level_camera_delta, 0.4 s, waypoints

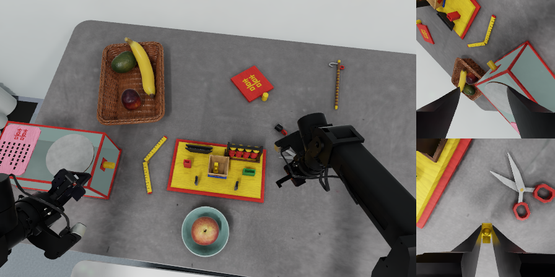R 249 719 186, 0 100 0, 88 0 47, 13. L -272 554 122, 24 77 59, -72 55 -43, 62. Camera 765, 0 92 38, 100 0 0

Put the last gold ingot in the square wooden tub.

R456429518502516503487 L500500500
